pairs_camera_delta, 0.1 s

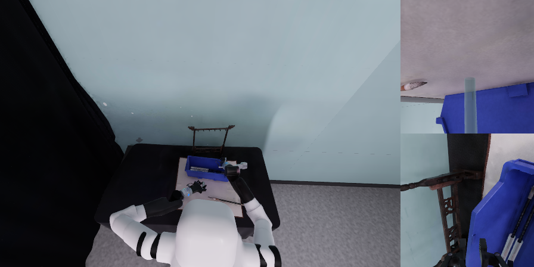R 160 209 1277, -12 -7 99, -4 100 7, 18. L 22 372 1221, 68 -9 72, -62 -60 51, 24. Camera 1262, 2 -66 -75

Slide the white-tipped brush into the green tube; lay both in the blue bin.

R: position x=+6 y=+15 z=+5 rotation rx=+7.2 ry=+3.1 rz=-19.4 grip=+1 | L: position x=+0 y=-10 z=-11 rotation rx=-0.2 ry=+0.0 rz=+0.1 grip=-24
